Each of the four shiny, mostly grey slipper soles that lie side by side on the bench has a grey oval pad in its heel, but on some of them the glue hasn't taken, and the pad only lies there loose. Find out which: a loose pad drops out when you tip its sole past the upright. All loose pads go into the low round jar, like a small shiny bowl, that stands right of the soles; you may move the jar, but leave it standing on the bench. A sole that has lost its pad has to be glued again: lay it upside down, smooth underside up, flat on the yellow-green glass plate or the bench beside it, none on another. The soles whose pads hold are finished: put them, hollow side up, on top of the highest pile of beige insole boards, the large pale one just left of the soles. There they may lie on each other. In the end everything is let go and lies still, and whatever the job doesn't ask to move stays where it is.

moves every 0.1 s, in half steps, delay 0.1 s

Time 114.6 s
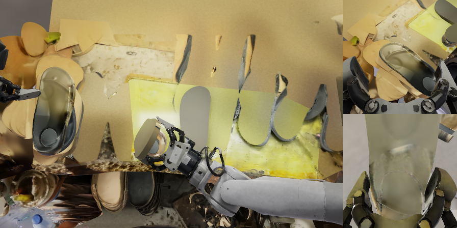C567 R490671315416501554449535421098e614645265 L424652343561556556568499427121e375606231

R484452518520502500490 L541488510476484482500
R471442531536504501490 L554482515469478475500
R460446542546506502490 L566480514465478471500
R455448551550508501490 L568480516463476469500
R453452551552508499490e439524532 L568478518461476470500
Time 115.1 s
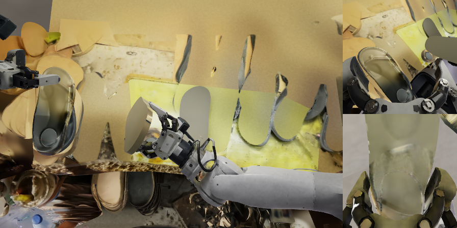C567 R483659322418485555446555436098e608645271 L437649346564557552576464446121e377606237

R453452551552508501490e436530526 L566480516461476470500
R457460556550510501490 L566480518463474469500
R455458552552510501490 L566480518461474470500
R458460548548508499490e431524517 L562482516465478473500
R462464544544506500490e434530508 L554482515469480475500e517518535
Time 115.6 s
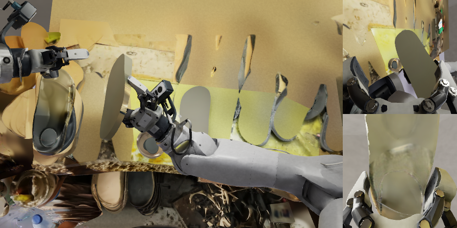C567 R471647333422459547443577473098e591649279 L454644350569556546568429485121e381607248

R476476538530508501490 L539486512476484480500e512518525
R481482530522506502490 L531492509483488486500
R489490513512502501490 L515496505491494493500
R497496506e493512495
Re499512494
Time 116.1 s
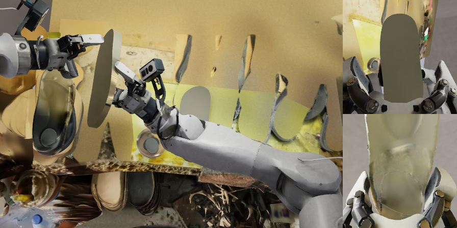C567 R466642339424449539442581493098e580652280 L462641352572554545559419504121e384609253

R502502504
hold
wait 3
L515514511
L530526521
L540532524500500502500
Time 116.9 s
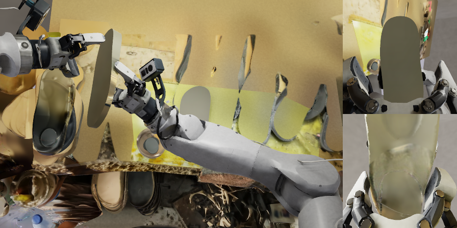C567 R466642339424449540442581493098e580654279 L464643353571554545558419504121e385609254

Re501518488 L541534526
Re501522486 L532528521
L524522516
L511512509500500500460
L504506502500500500460
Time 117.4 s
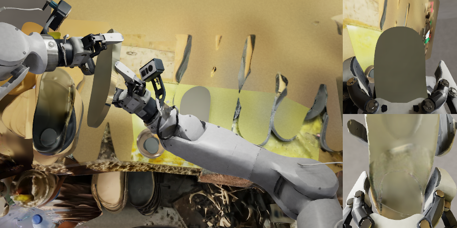C567 R466642340424449540441581493098e580656278 L472649359571554545559419504115e390612261

L500502500500500502460
L500500500500500502467
L500500500500500500469
L500502500500500500469
L500502500500500500469
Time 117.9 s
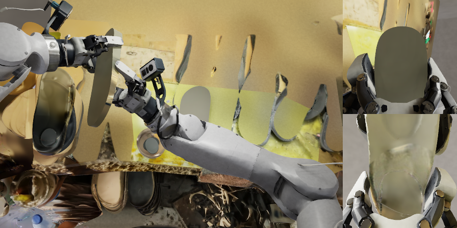C567 R466642340424449540441581493098e580656278 L472649359571554545559419504091e390612262

hold
hold
R498500498500500500521
R498500498500500500521
R498500500500500500517
hold
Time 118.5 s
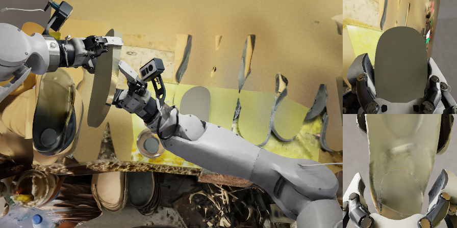C567 R466642340424449540442581493116e580657278 L472650359571554545559419504091e390612261

hold
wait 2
R519512492 L491494495
R539524482 L485490489500500502490
R570538477505500489500e567522462 L479514492503502516490
R590540475512500481500e588514453 L482538496505504528490
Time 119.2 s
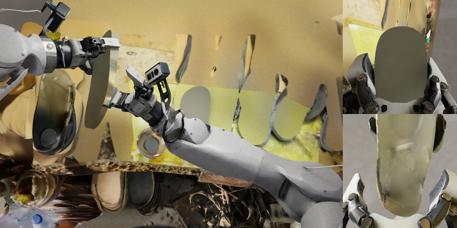C567 R471645337423450539443582494117e586657276 L470650358569556545561421504091e389612261

R612530495518504474500 L490574501504504540490
R611520502525502466500 L501594508506506546490
R611510510530502459500 L507602507505508548490e536520537
R608508512532502457500e579456464 L505604510505506548490e540524540
R608506514532500459500e567462462 L509602511504504544490
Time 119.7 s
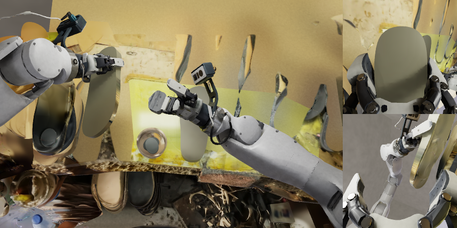C567 R498654336411468531471595513117e608651267 L467671360545576547587451497091e395613267

R608502518530502461500 L505606510504506546490
R608504520530504457500 L503600510502506544490
R610504520532504457500 L503594510504504540490
R610504518532504459500 L501582510503504534490e551532527
R610504520532504459500 L500578504501504528490e548538522
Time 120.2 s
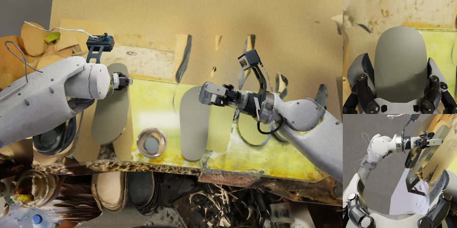C567 R524657339404497527508592539117e622640258 L468696363515586549599488491091e408617277

R608504520532502457500e527478467 L502568502500500516490
R608504520530502457500e523484470 L500558500501500510490
R602502520529504463500 L496544500
R596502517527504465500 L498536498
R574500513522502474500 L498518500
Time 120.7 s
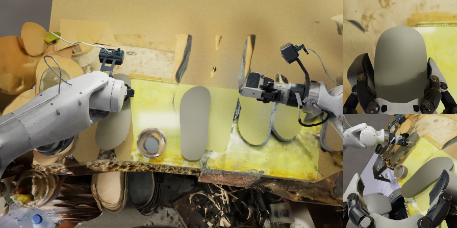C567 R551661343408525531539569561117e629634251 L468711363505587550599500490091e416624280

R555498511516502480500 L500506500
R529500505507502489500 L500500502500500500529
R510496501 L500498502500500500529
L500498500500500500523
L500498500500500500505
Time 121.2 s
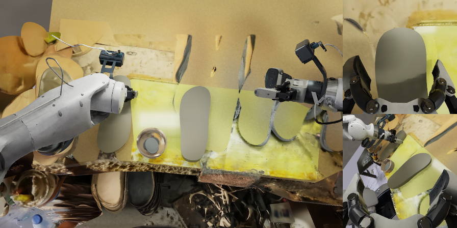C567 R560661345412533534547558566117e630632248 L468712363505587550600500490116e416625280

hold
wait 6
L500480500
L500462500
L493436493
L488422479
